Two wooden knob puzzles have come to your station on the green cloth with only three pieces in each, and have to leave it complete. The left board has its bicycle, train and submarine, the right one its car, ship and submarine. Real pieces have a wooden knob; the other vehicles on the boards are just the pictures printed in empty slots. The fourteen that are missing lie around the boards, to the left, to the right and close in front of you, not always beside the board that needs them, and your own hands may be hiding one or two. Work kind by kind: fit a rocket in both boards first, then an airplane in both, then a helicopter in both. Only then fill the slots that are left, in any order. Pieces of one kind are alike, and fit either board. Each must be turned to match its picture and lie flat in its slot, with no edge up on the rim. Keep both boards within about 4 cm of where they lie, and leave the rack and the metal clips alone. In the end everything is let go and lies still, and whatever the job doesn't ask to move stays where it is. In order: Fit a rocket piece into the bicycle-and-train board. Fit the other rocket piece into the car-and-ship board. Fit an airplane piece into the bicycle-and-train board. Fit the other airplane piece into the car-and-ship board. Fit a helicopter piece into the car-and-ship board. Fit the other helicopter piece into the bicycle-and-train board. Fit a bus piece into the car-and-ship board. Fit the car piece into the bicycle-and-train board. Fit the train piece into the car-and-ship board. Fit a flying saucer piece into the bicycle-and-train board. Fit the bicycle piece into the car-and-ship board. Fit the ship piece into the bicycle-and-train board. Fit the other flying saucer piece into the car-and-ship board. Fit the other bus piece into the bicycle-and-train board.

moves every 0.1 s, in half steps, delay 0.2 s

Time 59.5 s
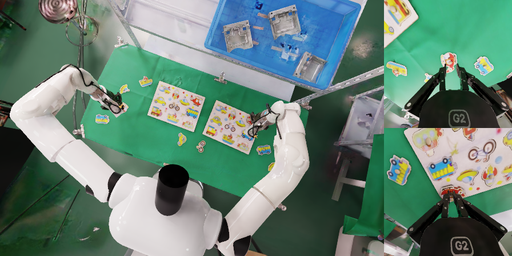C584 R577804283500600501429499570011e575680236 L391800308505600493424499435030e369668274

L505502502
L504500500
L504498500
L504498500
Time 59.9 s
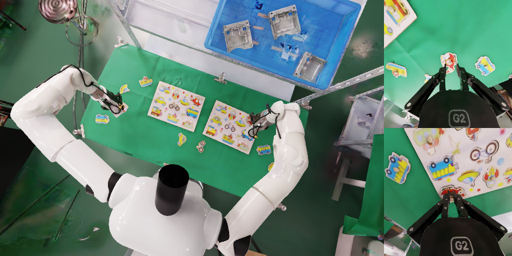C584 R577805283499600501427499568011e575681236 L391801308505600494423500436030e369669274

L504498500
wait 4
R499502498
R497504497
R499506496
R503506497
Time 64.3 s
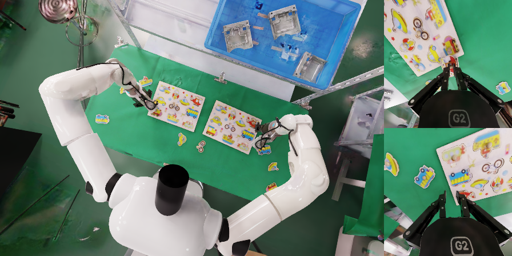C584 R583797268498600500426499567030e586673223 L434797311506600493429500429011e394664290

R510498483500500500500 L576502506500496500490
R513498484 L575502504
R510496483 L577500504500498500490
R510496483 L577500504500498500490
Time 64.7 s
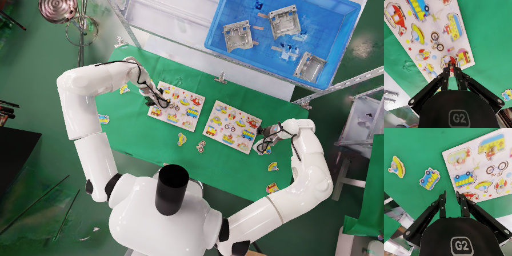C584 R585797264498600499426499567030e589673219 L449797312507600493431500427011e406664295

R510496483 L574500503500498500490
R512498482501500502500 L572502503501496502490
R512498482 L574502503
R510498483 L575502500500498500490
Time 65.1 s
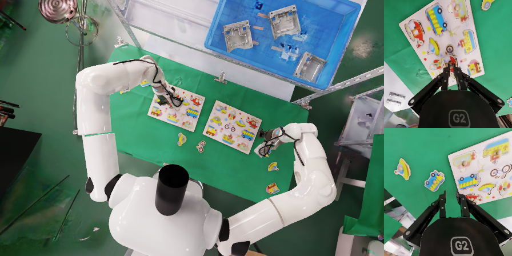C584 R586797260498600499425499567030e590672215 L464797314507600494433500426011e419665297

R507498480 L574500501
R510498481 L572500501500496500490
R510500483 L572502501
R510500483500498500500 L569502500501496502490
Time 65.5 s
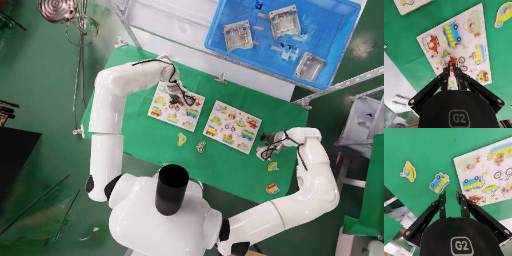C584 R588797256498600499426499567030e592672211 L479797315507600494435500424011e433668297

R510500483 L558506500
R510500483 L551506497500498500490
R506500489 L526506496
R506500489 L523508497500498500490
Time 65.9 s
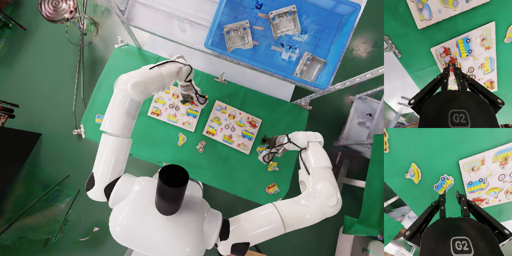C584 R590798252498600499425499566030e593672208 L492797316507600495437501423011e446671294

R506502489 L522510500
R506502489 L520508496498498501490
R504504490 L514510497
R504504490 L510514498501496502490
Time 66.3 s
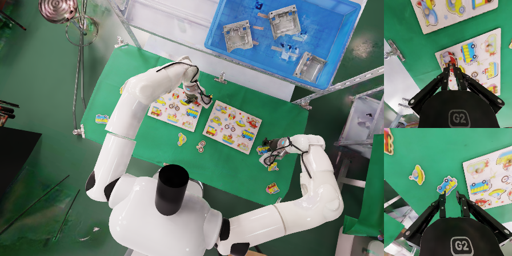C584 R591798250498600499425499566030e594672205 L497799316508600495438501422011e451674293

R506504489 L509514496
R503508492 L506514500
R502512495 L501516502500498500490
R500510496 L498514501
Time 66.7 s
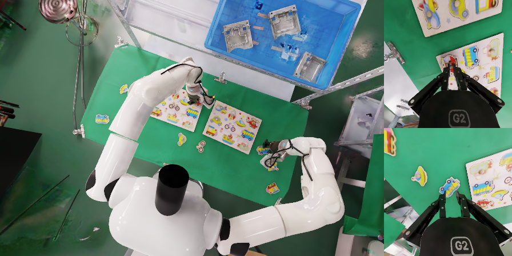C584 R592799247498600499425499566030e595673203 L499801315507600495439501420011e455676291

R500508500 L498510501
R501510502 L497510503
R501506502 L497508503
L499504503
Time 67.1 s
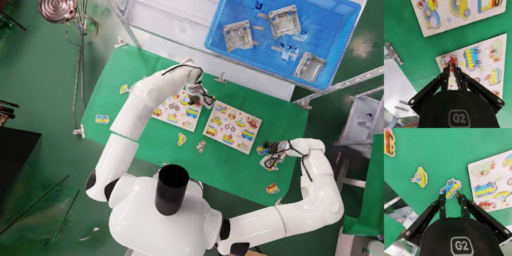C584 R593801247498600499425499566030e595674203 L499803315508600495440501420011e455678291

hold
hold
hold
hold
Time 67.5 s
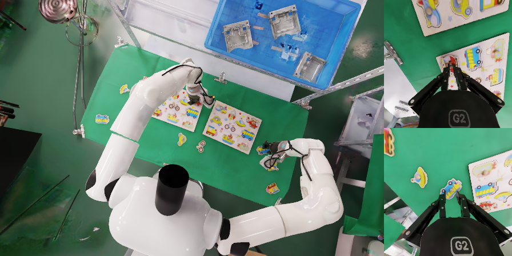C584 R593802246498600499425499566030e595674203 L500804316508600495440501420011e455679291

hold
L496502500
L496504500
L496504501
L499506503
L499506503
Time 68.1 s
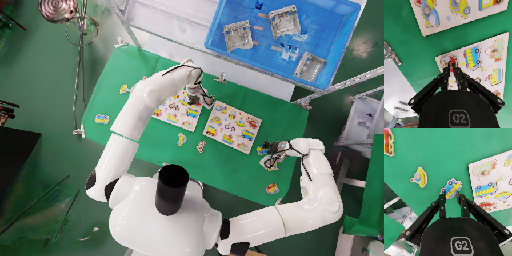C584 R593802247498600499425499566030e595674203 L499804315507600495440500420011e455679291

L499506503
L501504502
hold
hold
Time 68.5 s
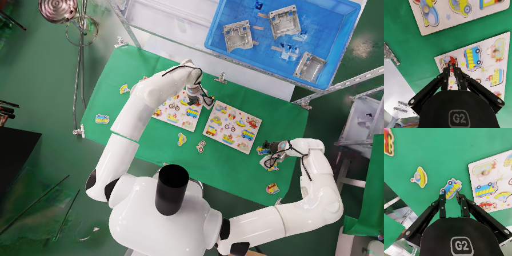C584 R593802247498600499425499566030e595674203 L499805315507600495440500420011e455680291

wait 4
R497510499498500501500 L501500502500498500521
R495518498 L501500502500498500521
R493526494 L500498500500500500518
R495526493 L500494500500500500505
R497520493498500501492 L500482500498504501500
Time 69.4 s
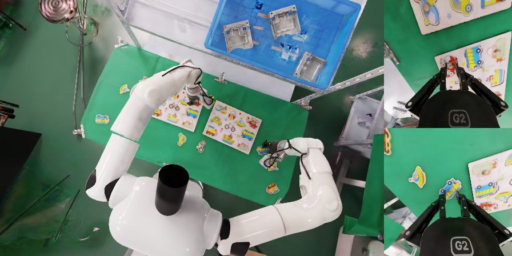C584 R592803247497600499425499566030e595675204 L499806316507600495441500420027e455680291

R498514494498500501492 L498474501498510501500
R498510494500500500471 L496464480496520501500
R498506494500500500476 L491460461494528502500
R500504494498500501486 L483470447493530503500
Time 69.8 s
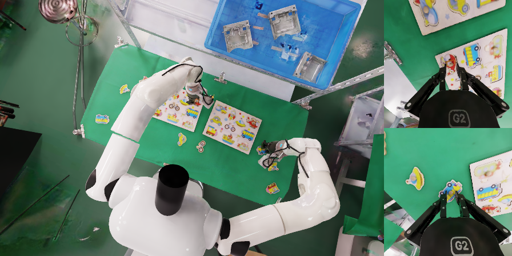C584 R592806247497600498425499566019e595677205 L498802315506600494436500423030e456678290

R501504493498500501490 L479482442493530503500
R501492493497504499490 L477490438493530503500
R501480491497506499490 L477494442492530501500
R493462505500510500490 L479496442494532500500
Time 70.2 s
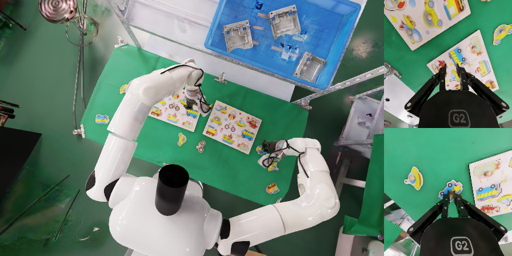C584 R592807247497600499425499566011e595676205 L495798305502599489421495439030e453673292

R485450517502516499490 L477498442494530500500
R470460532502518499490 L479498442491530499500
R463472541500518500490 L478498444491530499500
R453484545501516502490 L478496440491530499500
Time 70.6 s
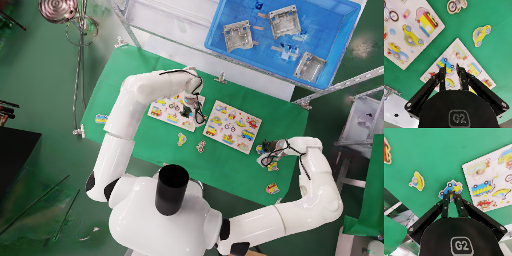C584 R589800248497600498432499573011e594673205 L491797292499599484409492459030e450670293

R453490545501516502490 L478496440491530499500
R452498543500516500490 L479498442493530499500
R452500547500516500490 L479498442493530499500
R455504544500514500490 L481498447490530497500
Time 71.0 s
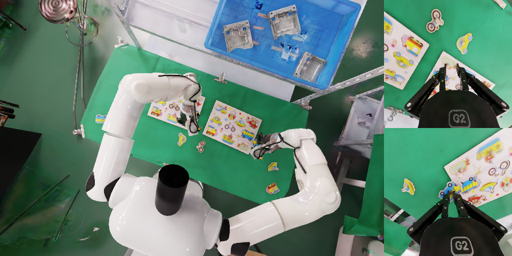C584 R581797256497600499443499582011e592672212 L486797280495597478402490480030e448670294

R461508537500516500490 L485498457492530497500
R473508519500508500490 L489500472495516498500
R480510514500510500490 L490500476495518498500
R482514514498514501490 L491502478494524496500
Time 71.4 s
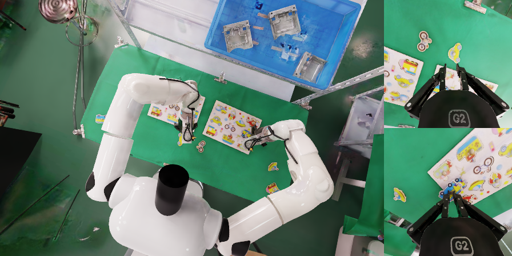C584 R573798264497600500453499588011e588672220 L483797270492596474400492501030e447671294

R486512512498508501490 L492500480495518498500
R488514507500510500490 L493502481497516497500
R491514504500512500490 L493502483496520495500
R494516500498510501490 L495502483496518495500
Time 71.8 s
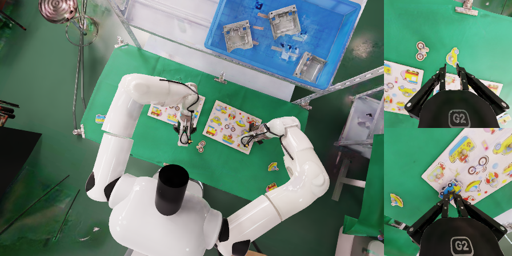C584 R571800267497600500460499592011e586673223 L481798266491596472401495514030e447672294

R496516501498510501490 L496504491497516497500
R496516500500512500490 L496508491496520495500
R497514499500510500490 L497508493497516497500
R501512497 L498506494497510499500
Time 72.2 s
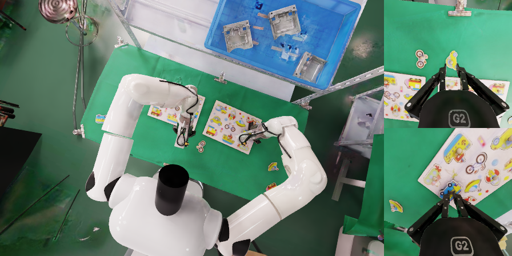C584 R570803268497600500467499594011e585675224 L481799264490595471404498528030e446673294

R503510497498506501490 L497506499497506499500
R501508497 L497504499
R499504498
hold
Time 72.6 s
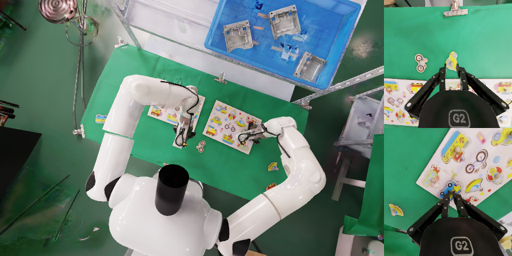C584 R570805268497600500471499596011e585676224 L480801263490595470406501535030e447675294

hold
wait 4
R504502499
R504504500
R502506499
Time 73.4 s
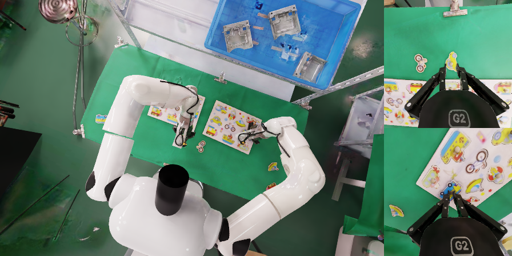C584 R570805268496600500472499596011e585676224 L480801263489595470406501535030e447675294

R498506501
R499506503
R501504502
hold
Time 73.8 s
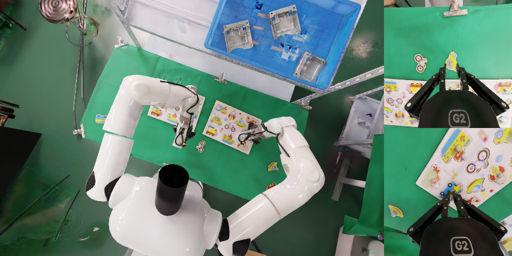C584 R570806267496600499472500596011e585677224 L480801263489595470406501535030e447675294

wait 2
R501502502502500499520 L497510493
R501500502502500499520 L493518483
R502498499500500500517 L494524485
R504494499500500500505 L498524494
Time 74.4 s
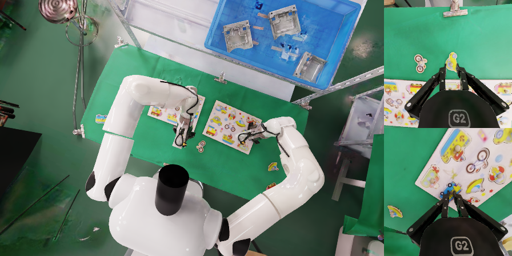C584 R570806268496600500472499596019e585677224 L480801262489595470406501535030e446676294

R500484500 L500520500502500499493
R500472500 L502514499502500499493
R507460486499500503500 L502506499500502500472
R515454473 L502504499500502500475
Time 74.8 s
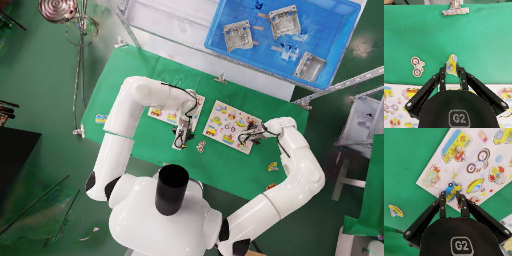C584 R570805267496600500471499596030e586676223 L479805261490595470406501534027e446678294

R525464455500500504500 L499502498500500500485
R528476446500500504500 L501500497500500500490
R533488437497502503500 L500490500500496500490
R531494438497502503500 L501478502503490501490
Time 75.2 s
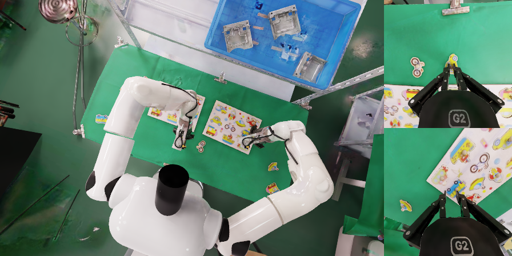C584 R572798261494600499470499595030e589672217 L479806260489595470406501535011e446678294

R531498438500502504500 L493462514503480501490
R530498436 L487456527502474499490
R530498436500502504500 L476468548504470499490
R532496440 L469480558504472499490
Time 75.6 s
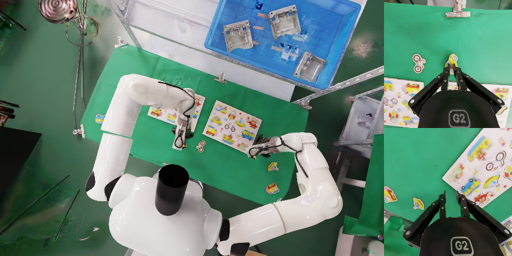C584 R578797249491600497470500595030e594672206 L478801262492595471403499526011e443674295

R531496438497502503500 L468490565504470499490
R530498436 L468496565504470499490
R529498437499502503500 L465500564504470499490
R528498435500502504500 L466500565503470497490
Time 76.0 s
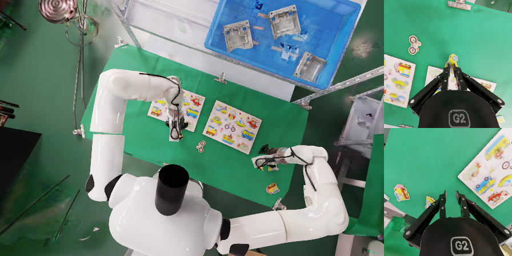C584 R584797236489599496469500595030e597672195 L472797274498596472400500506011e430670297

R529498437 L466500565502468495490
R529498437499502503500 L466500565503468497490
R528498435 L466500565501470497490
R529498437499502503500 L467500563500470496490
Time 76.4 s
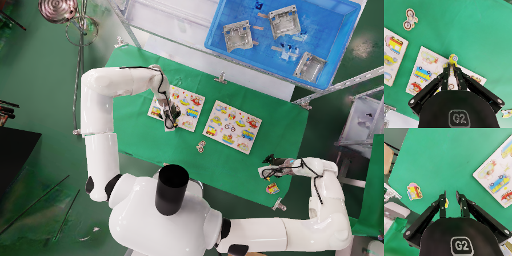C584 R589797224486599495468500595030e598672184 L465797287506597474401502485011e417670297

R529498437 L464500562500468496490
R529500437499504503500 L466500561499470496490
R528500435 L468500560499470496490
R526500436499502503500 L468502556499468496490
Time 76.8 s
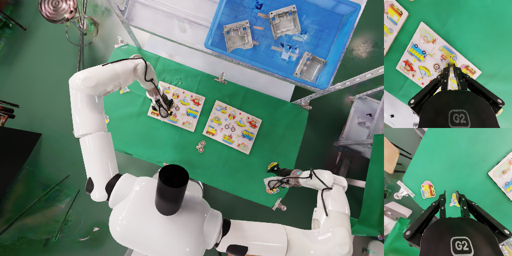C584 R595797212485599495468500595030e598672175 L459797300514596477407505465011e408672296

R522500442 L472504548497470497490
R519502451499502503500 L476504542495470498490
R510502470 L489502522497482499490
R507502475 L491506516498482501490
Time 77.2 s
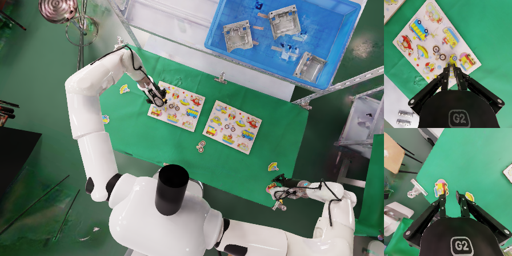C584 R601797201484598494467500595030e597672167 L452798311520596480416506446011e404675295

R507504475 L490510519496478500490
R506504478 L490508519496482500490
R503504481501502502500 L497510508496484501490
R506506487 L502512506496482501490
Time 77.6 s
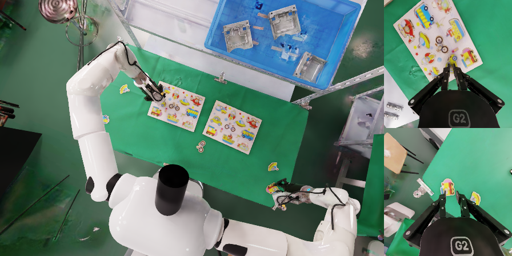C584 R603798196483598494468500595030e596673165 L450799316523595481425505434011e404677295

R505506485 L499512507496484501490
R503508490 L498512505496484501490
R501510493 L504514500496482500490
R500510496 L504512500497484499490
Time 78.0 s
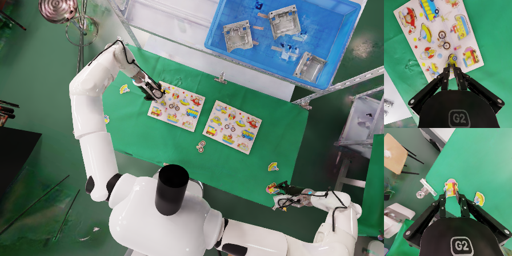C584 R604799193482598494468500595030e596673164 L449801317524595481433502426010e405679295

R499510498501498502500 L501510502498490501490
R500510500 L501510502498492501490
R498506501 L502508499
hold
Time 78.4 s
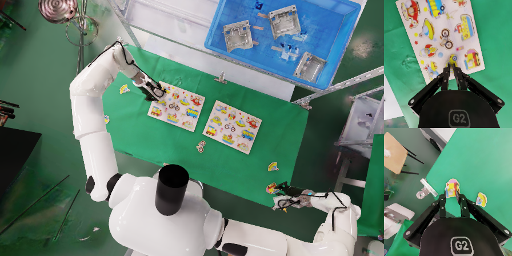C584 R604801192482598495468499595030e596673164 L449803318526595481441500419011e405681295

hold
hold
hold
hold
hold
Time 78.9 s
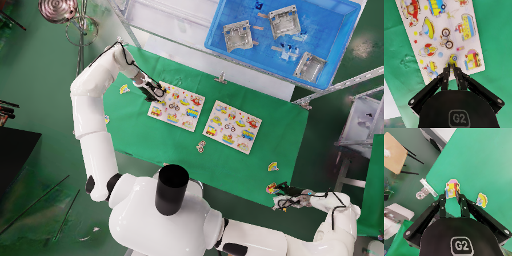C584 R604801192481598495467499595030e596673164 L449804318526595481442500419010e405681295

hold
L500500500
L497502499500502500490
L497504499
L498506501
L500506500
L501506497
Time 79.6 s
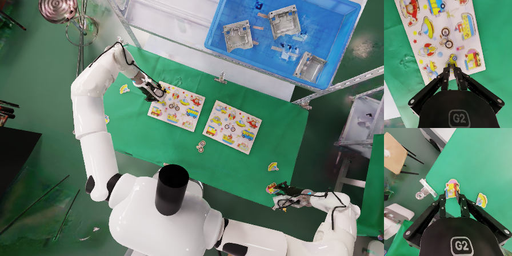C584 R604801192481598495467499595030e596673164 L449805318526595481441500419010e405682295

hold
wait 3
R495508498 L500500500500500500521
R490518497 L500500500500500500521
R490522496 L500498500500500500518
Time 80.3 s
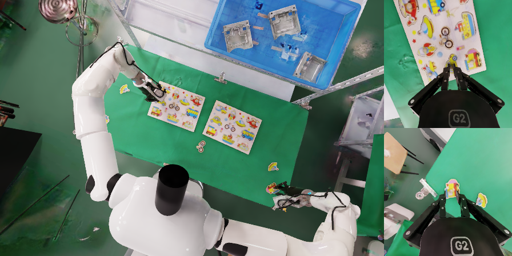C584 R604802192482598495467499595030e596673164 L449805318526595481441500419011e405682295

R491524495 L501494502502500499505
R495518498498500501493 L499482503
R497512497498500501493 L495474504503500503500
R498506501500500500472 L487472505502500506500
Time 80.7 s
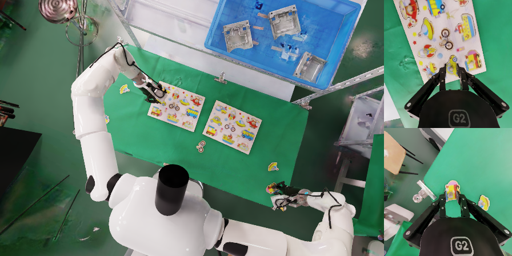C584 R603805192482598495468499595029e596674165 L450805317526595481441501419030e405681295

R497504499500500500475 L483474507504502505500
R499502498500500500486 L473480507
R499502496498500501490 L469484508503500503500
R499490496498494501490 L465488510502500506500
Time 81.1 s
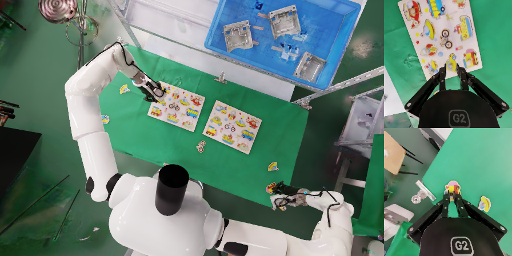C584 R602806192482598495468499595011e596674165 L448800318524596483441501420030e403677294

R499478496496488500490 L465490510
R492460512496476500490 L467494509504502505500
R483452526496468501490 L464496508
R467462546496468501490 L470496510
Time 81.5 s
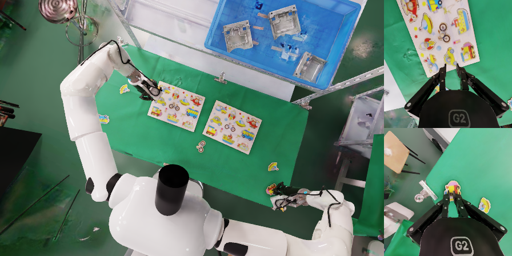C584 R602804191482598491462501593011e597674166 L442798320522596485440501420030e400675294

R454476553494470500490 L471498509501498504500
R452484554494472500490 L476498505
R452492554494472502490 L476498505501500504500
R451496554495472504490 L474498506503500503500
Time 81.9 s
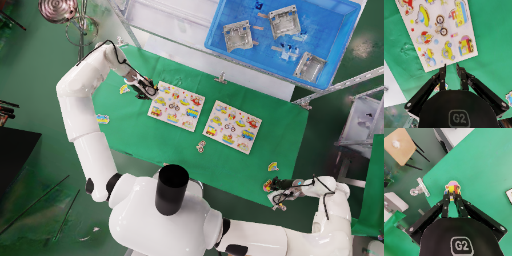C584 R595797198484597484445505583011e598672174 L437797321520597486440501420030e398674293

R450498552495472504490 L476498505
R447500551496472506490 L473500509501500504500
R444500553497472508490 L473500509
R445500550499474507490 L476500505501500504500
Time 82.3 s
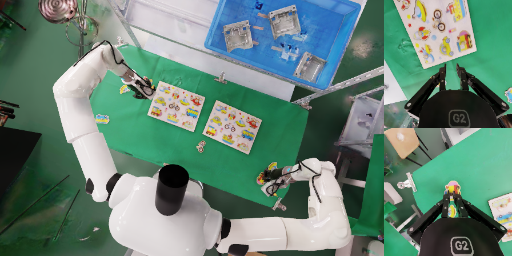C584 R586797208485596478430506572011e598672188 L434797322519597488439502421030e396673292

R445500550500474506490 L477500503
R445500550501472508490e481494570 L474498506503500503500
R445500550501472508490e480492568 L473498509
R450498557505474507490 L475498508501500504500
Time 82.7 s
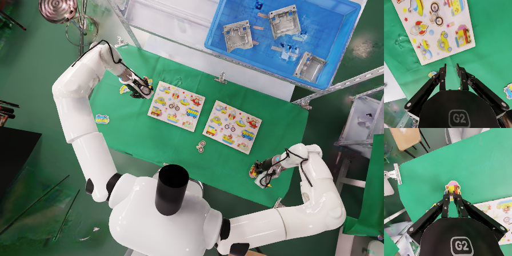C584 R576797218485596475419503558011e596673201 L430797323517598488439501421030e395673292

R446498558506472509490 L475500508501500504500
R447498551506474509490 L475500503
R445500550507472508490 L473498507501500504500
R443500551508466510490 L466498507502500506500
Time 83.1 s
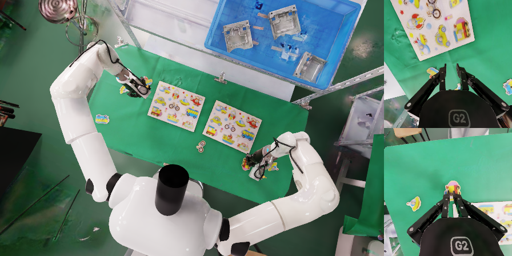C584 R566797228485596475409497542011e592672212 L426797325515598490438501421030e394673291

R442500554510464509490 L465498510504500505500
R442500554509464507490 L465500510
R444502553510464504490 L463500510503500503500
R442502555510464504490 L464500508502500506500
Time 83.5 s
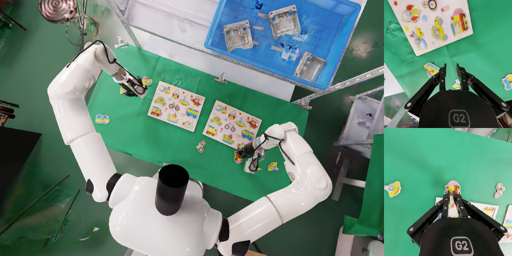C584 R556797238485596477403489520011e587673221 L420797326513599492438501422030e393672291

R444500553510462503490 L464498508502500506500
R444500555511464500490 L468498511504500505500
R442500555510462498490 L465498510
R443498557509462496490 L465498510503500503500
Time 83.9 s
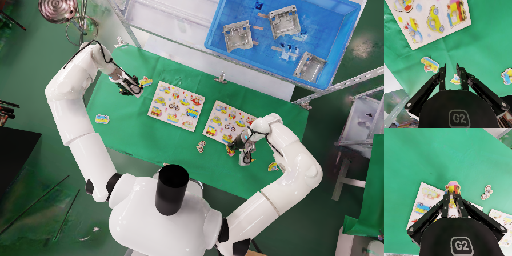C584 R545797249488597481401487495011e580673231 L414797328510599493437501422030e391672290

R441498558508462493490 L465500510501500504500
R442498555508462493490 L465500510502502506500
R444500553505462491490 L468500506
R448500549504464490490 L468500506503500503500
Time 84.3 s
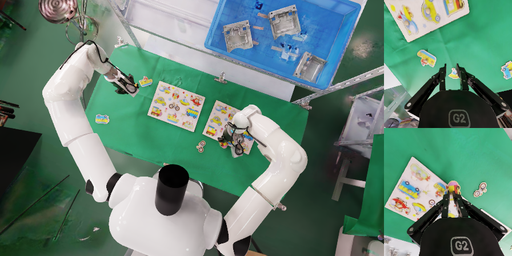C584 R535797260496599484405491470011e569673241 L408797330508600495436501423030e389672289

R452504543503462490490 L464500508504498505500
R460506533501462493490 L465500510
R475506519500478496490 L479500506
R479508513499478496490 L477502503501500502500
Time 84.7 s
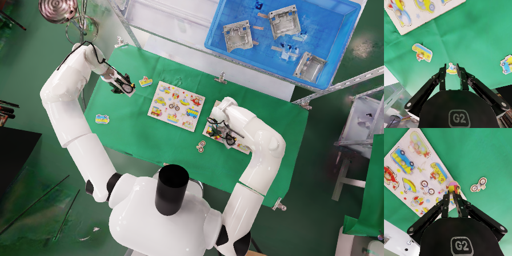C584 R526797269505599488415498447011e554673251 L402798332505600497436501423030e388672288

R484512515498472494490 L477502503501500504500
R482510509499478496490 L478502504
R486512503497478499490 L481504506
R493514503497476499490 L481504506501500502500
